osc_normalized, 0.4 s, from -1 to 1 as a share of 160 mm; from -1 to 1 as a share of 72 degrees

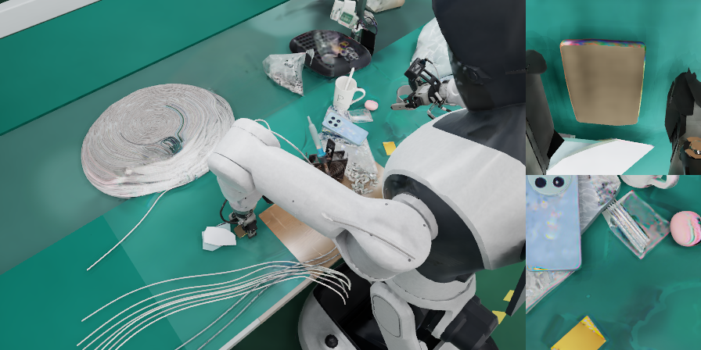R 363 -356 204, 81 19 -56, 26 -96 5, 120. L 374 283 12, 0 1 -100, -100 2 0, 60. Camera -81 568 1106, 44 -34 -83, -62 -78 0

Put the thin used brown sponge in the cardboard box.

[0.000, 0.000, 0.000, 0.000, 0.000, 0.000, -1.00, -0.001, 0.003, -0.021, 0.000, 0.000, 0.000, 0.01]
